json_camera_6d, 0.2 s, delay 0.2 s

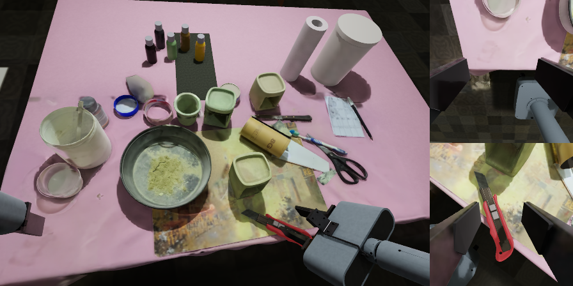R 185 183 531, -40 6 92, 69 -64 34, 55. L -335 138 363, -15 45 88, 98 -5 19, 87. Camera 615, 11 -46 -88
{"right": {"position": [0.185, 0.183, 0.531], "rotation": [-0.607, -0.765, -0.216, 0.688, -0.642, 0.339], "gripper": 0.055}, "left": {"position": [-0.335, 0.138, 0.363], "rotation": [-0.131, -0.894, 0.429, 0.981, -0.053, 0.188], "gripper": 0.087}}

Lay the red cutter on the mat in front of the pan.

{"right": {"position": [0.192, 0.189, 0.529], "rotation": [-0.701, -0.691, -0.174, 0.601, -0.705, 0.377], "gripper": 0.061}, "left": {"position": [-0.335, 0.138, 0.363], "rotation": [-0.130, -0.894, 0.429, 0.981, -0.053, 0.186], "gripper": 0.087}}
